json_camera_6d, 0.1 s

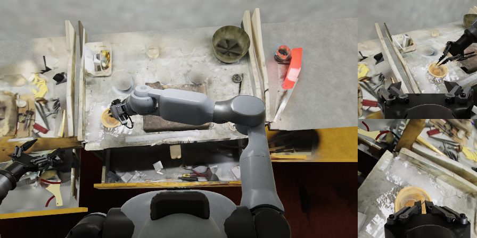R -299 -21 1161, -61 14 78, -38 -92 -13, 9. L -458 89 941, 29 -50 82, 94 32 -14, 90. Camera 1150, 0 -34 -94
{"right": {"position": [-0.299, -0.021, 1.161], "rotation": [-0.695, 0.374, -0.614, -0.375, -0.917, -0.134], "gripper": 0.009}, "left": {"position": [-0.458, 0.089, 0.941], "rotation": [0.193, -0.806, -0.559, 0.937, 0.321, -0.138], "gripper": 0.090}}

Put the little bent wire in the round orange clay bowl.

{"right": {"position": [-0.296, -0.012, 1.176], "rotation": [-0.696, 0.373, -0.614, -0.377, -0.917, -0.130], "gripper": 0.000}, "left": {"position": [-0.458, 0.089, 0.941], "rotation": [0.193, -0.806, -0.559, 0.937, 0.321, -0.138], "gripper": 0.090}}
